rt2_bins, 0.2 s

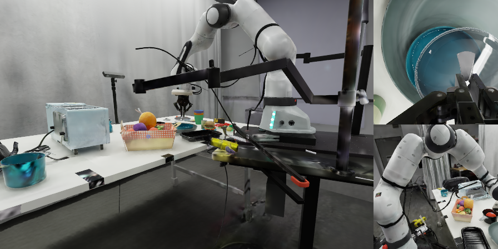R 597 -255 111, 5 -2 -100, 96 28 5, 12. Camera -40 1002 310, 43 -89 -19, -90 -43 0

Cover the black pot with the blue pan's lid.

0 145 164 139 130 132 131 254
